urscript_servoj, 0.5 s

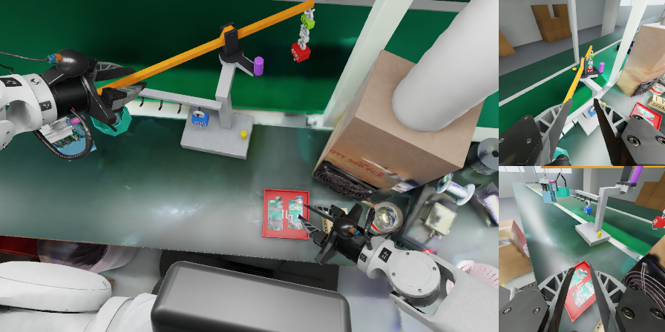R joints -105 -7 44 -126 35 -7 3, 237 -96 157, 40 74 -53, 88 -48 0, 30. L joints 90 45 -50 -127 -100 -21 -19, 387 280 365, 67 -48 -57, -60 -80 -3, 41. Camera 107 6 907, 27 5 -96, 20 -98 0
servoj([-1.8265, -0.1172, 0.7694, -2.2060, 0.6136, -0.1179, 0.0513]) # right
rq_move(163) # right
servoj([1.5724, 0.7898, -0.8806, -2.2138, -1.7409, -0.3626, -0.3332]) # left
rq_move(128) # left

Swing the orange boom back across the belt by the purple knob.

servoj([2.2212, 0.6241, -1.7149, -2.2733, -1.8265, -0.2486, 0.3011]) # left
rq_move(126) # left
